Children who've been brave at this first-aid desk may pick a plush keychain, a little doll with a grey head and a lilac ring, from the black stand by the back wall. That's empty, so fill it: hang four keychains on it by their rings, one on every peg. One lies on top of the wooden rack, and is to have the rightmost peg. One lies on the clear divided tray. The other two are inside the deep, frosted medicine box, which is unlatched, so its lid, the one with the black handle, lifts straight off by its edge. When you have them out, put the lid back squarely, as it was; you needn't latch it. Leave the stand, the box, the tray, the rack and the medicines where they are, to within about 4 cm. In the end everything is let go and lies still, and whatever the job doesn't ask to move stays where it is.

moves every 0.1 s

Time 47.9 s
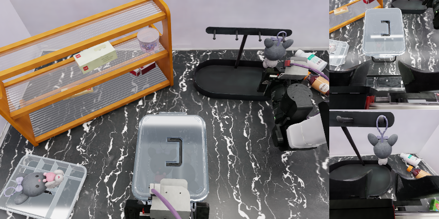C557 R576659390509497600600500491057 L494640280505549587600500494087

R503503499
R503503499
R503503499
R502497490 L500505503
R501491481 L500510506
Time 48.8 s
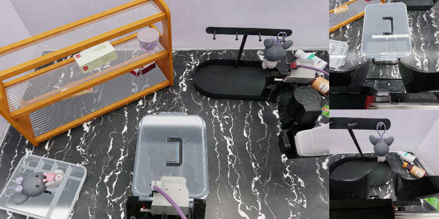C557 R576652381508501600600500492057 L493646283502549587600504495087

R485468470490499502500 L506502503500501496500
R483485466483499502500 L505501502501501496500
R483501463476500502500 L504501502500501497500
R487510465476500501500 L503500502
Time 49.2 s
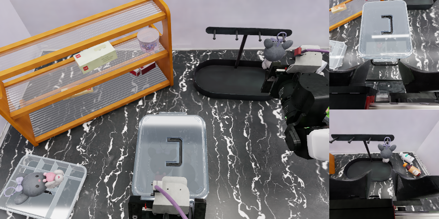C557 R570642373505512599600502495057 L493648283503549587600503495087

R485500461477500501500 L503498502500500497500
R484494461477500501500 L503497501500500497500
R486495466479501501500 L503497500
R484487465480500502500 L502497500
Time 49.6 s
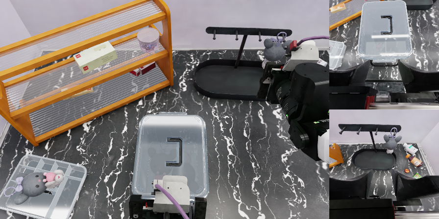C557 R564639365502530595600504497057 L494648284503549587600502495087

R485487461478500502500 L502497500
R489493464480501501500 L502497500
R487490462480501501500 L502497500
R489491461480501500500 L502497500
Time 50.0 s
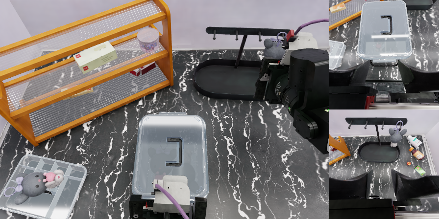C557 R558634357499546589600506498057 L494648284504549587600502495087

R490491462481501500500 L501497500
R494492470486501499500 L501497500
R497493472488501499500 L501497500
R497494475489501499500 L500497500
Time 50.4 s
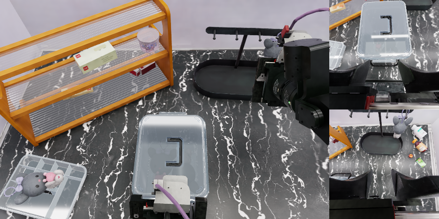C557 R555633350498558581600507498057 L494648284504549587600502495087

R496491477491501500500 L500497500
R495490479493501500500 L500497499
R496492481494501500500 L500497499
R496493483494501500500 L500497499
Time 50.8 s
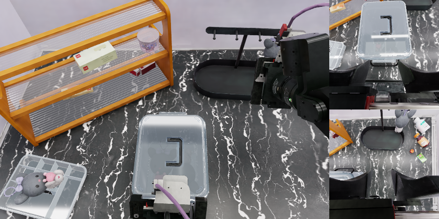C557 R553631346497564577600508497057 L494648284504549587600502495087

R497492485495500500500 L500497499
R496491486496500500500 L500497499
R496493487496500500500 L500497499
R496496489497500500500 L500497499
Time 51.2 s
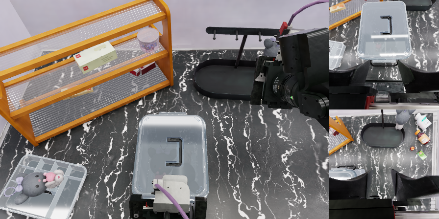C557 R552629344497567574600508497057 L494648284504549587600502495087

R498497491 L500498500
R499498493
R499497494
R499497495
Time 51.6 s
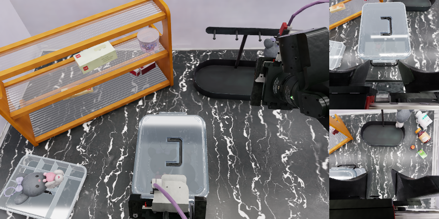C557 R552629343497568573600508496057 L494647284504549587600501495087

R498496496
R498496496
R498496496
R498496496
R498496496
R498496496
R499496497
R501495498
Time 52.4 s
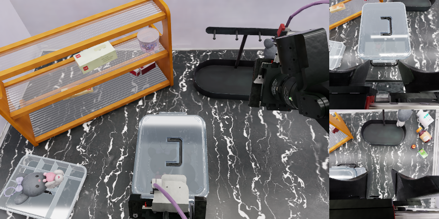C557 R551630342497569573600508497057 L494647284504549587600501495087

R502495499
R502495499
R502495499
R502495499
R502494499
R502495499
R502494499
R501494500
R502494500
R502494500
R502495500
R502495499
R502495499 L501500500500500500460
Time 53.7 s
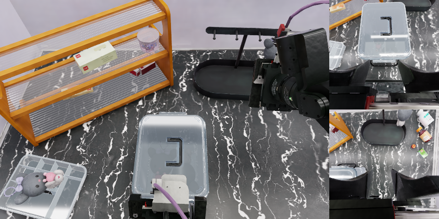C557 R551630342497569572600508497057 L494647284504549587600501495081

R502495499 L501500499500500500460
R501495499 L501500499500500500460
R502495499 L500500500500500500460
R502495500 L500500500500500500460
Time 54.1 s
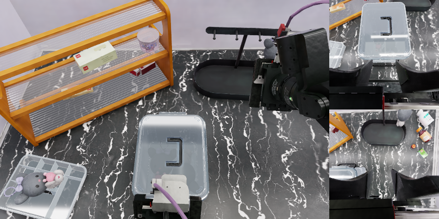C557 R551629342497569572600508497057 L494647284504549587600501495070

R502496500 L500500499500500500460
R502496500
R502496500
R502496500
R501496500
R502496500
R501496500
R501496500
R501496500
R502496500
R502496500
R501496500
R501497500
R501498500
R501498500
R501498500
R501498500
R502498500
R501498500
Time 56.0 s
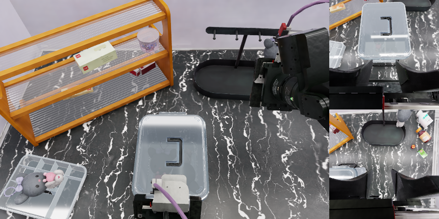C557 R551629342497568573600509497057 L494647284504549587600501495070

hold
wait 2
L501494500
L501488501
L501483500
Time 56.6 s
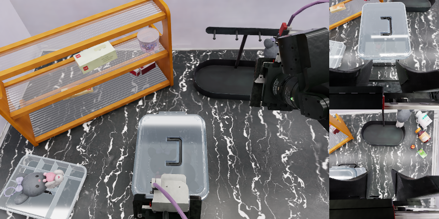C557 R551628342497568573600508496057 L494646284504549587600500495070

L501479500
L500468500502501500490
L499459500505501500490
L498464501505501500490
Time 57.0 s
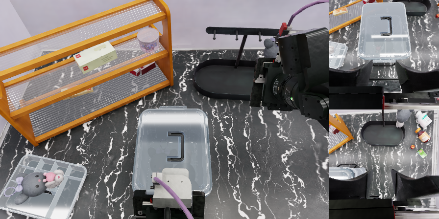C557 R551628342497568573600508496057 L495639284504549587600499496070

L493459502507500501490
L489454504509500502490
L489455504509501501490
L482454507510501501490
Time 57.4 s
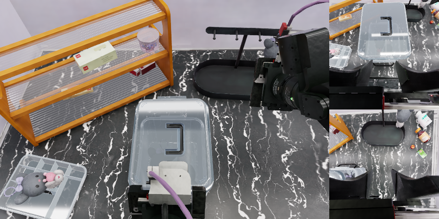C557 R551628342497568573600508496057 L495631284504547588600499496070

L472456508510501502490
L469457509510501502490
R487499493497499501500 L467455510511501501490
R474497485493497502500 L465456511511501502490
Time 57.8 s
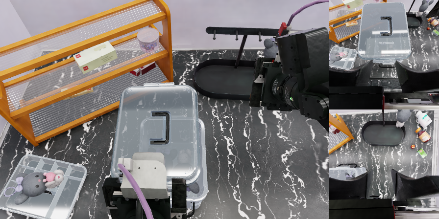C557 R549627341496568573600509497057 L487620285505542590600497496070

R464497479491497503500 L463457511510501503490
R461503476488497502496 L461459512510501504490
R464514475485498501500 L460460513510500505490
R466520474483499500500 L460461515510499505490
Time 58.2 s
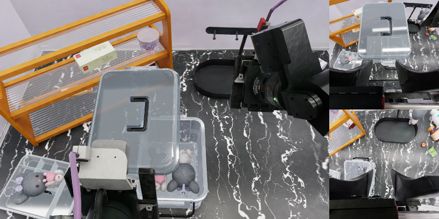C557 R537622336488570571599514503054 L478612287507539592600496494070

R467521473483499500500 L459464517509499505490
R466519472484500500500 L458466518508498505490
R467518473485500500500 L459468519508498505490
R467520472485500500500 L460473520507498505490
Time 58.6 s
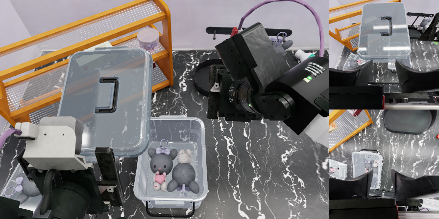C557 R522623328483577561598518505054 L464602292505535594600495496070

R468523472485500500500 L462477521507498506490
R468524472485499500500 L464482521505498506490
R467525472485499500495 L467486521503499506490
R465525471485498500495 L472488522502500505490
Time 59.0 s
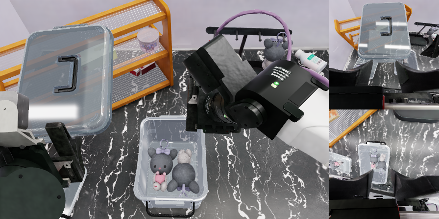C557 R513626321480582554598520505052 L450596297499530595600496503070

R465526470485498501500 L476490522501502505490
R466526470486498501500 L479489523500504504490
R470526473486499500500 L484488523501506503490
R474524477488499500500 L490488522501507502490
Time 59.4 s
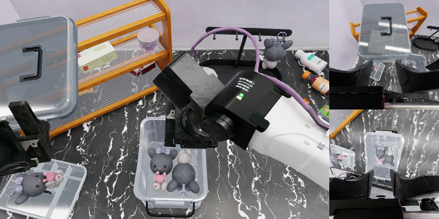C557 R500630313476586545597524507049 L434594303488532594599499513070

R478522481489500499500 L498489521502510501490
R486520485491500499500 L507490518503511501490
R490521489492500498500 L513490515504511500490
R494523491493500498500 L517490512505511499490
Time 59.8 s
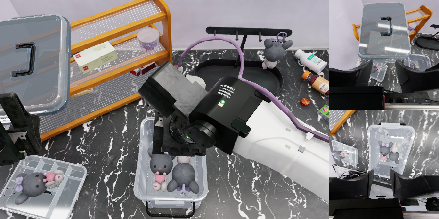C557 R495632309474587542596526505049 L431593306490534594599501511069

R495525492493499498500 L515490511505509499490
R494527493493499497500 L512490511505506498490
R494529493494499497500 L510490511505505498490
R494530493494499497500 L509490510506504498490
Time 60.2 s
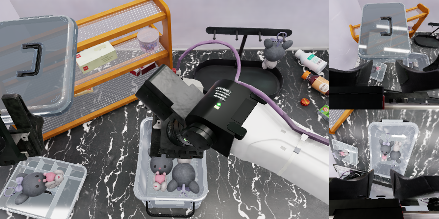C557 R494633308473588540596527505049 L432593306492534594600502508069

R494530493494499497500 L509489510506504498490
R495528494494499497500 L509489510506504498490
R497525496495499497500 L509490510506504498490
R498524496495499497500 L509489510506504498490
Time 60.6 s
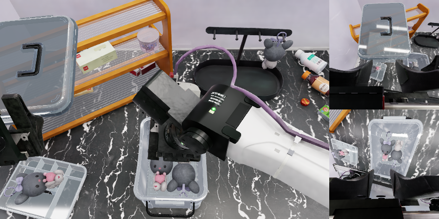C557 R492635307473588540596528505049 L432594306492534594600501507069

R499523496495499497500 L509489510506504498490
R499522496495499497500 L509490511506504499490
R500522496495499496500 L509489510506504498490
R500522496495499496500 L509489510506504498490
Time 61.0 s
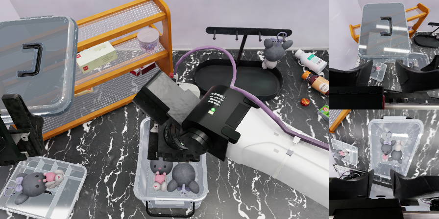C557 R492635307473588540596528505049 L433594306493534594600502507069

R500522496495499496500 L509490511506504498490
R500522496495499496500 L509489510506504498490
R500522496495499496500 L509489510506503498490
R500522496495499496500 L509489511506503498490
R500520496495499497500 L509489510506503498490
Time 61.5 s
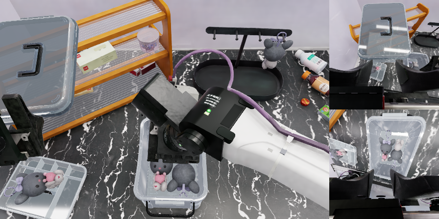C557 R492639307474589537596526505049 L433594306493534594600502507069

R500513497497499498500 L509489510506503498490
R500504499 L509489510506503498490
L508489510506503498490
L508489510506503498490
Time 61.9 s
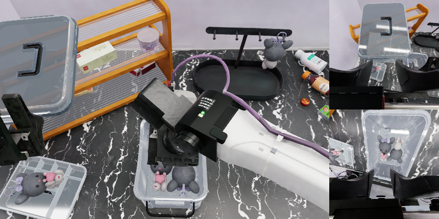C557 R492641306475590535597525504049 L433593306493534594600501507069

L508490510506503498490
L508491509505503499490
L508491509505503499490
L508491509505503499490
L508491509505503498490
R501498500 L508491509505503498490
R501498500 L508492509505503498490
R501498500 L508492509505503498490
R500498500 L508492509505503498490
R500497500 L508492508505503498490
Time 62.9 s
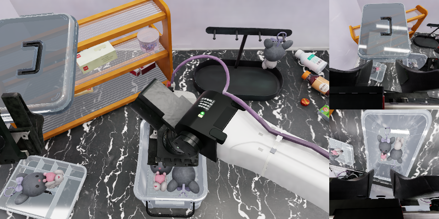C557 R492641306475590535597525504049 L433593306493533594600501507069

R497512500 L508492508505503498490
R494527501 L507492507504503499490
R494531501 L506492507504503499490
R490533502 L506492506504502498490
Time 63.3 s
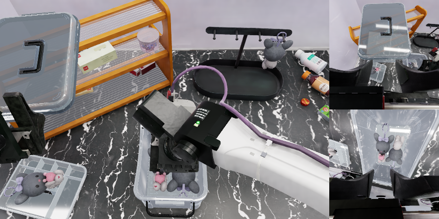C557 R493649305477591534597523505049 L433593306494533594600502506069

R485535504502500502500 L506492506504502498490
R485533505 L506492506504502498490
R485539505 L505492506504502498490
R486537506 L505492506504502498490
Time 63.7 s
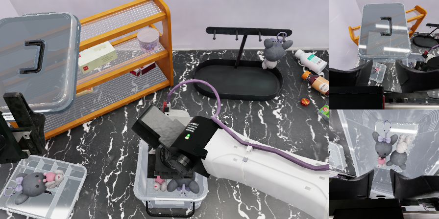C557 R490660305476591533597524506049 L433593306494533594600502506069

R487532506502502502500 L506492506504502498490
R489529505 L505492506504502498490
R489524505502502502500 L505492506504502498490
R492518505 L505492506504501498490
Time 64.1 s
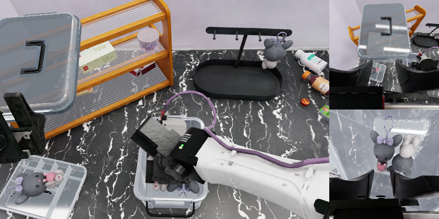C557 R488668306475591534597525506049 L434593306495533594600501505069

R493517505 L505492506504501498490
R495515504 L505492506504501498490
R496515503 L505492506504501498490
R498513502 L504492506504501498490
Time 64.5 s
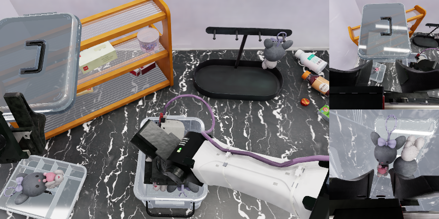C557 R486671306473590535596526506049 L434593307495533594600501505069

R498513502 L504492506504501498490
R499514502 L504493506504501499490
R499516501 L504494505503501499490
R500517501 L504494505503501499490
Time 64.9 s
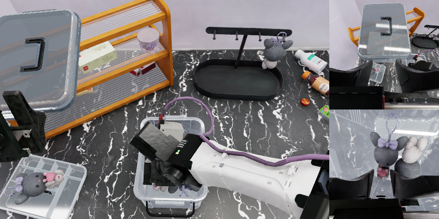C557 R486673307473590535596527506049 L434592307495532595600500505069

R500513501 L503495505503501499490
R501510501 L503495504503501499490
R502508501 L503495504503501499490
R502507501 L503496504
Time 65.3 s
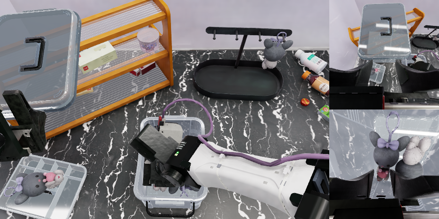C557 R485675307473590535596527506049 L434592307495531595600500505069

R502507501 L503496504
R502507501 L503496504
R502507501 L503495504
R502507501500501498460 L503495504
R502506501500501498460 L503496503
